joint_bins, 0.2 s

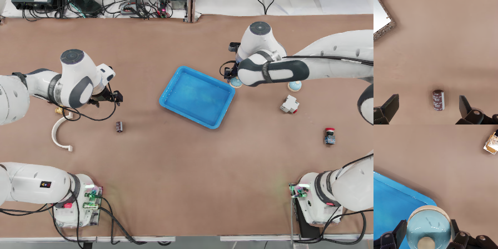R joints 24 18 8 -120 -4 141 37, 491 -201 116, 1 2 -100, 0 -100 -2, 65. L joints -7 -13 -16 -157 -4 146 -23, 359 388 137, 1 1 -100, 8 -100 -1, 84. Camera -70 35 1045, 35 0 -94, 0 -100 0

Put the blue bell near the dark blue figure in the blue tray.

143 146 130 157 125 117 142 76 125 135 122 120 127 142 119 255
